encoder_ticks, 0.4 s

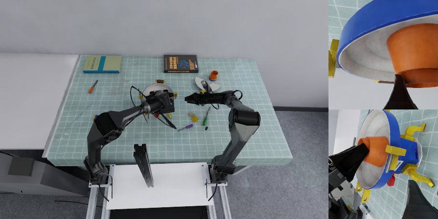R joints -9 105 -59 74 67 -55, 367 -161 159, 25 85 -47, 20 -52 -83, 27. L joints -56 112 -94 47 62 98, 386 9 182, 70 12 -71, -16 99 0, 47. Camera -194 -8 968, 52 -2 -85, -1 -100 2
1941,3244,1378,2886,2808,1419,27,1409,3322,982,2581,2749,3166,47

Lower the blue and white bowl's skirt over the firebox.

1941,3244,1378,2886,2808,1419,27,1411,3325,986,2581,2746,3160,2
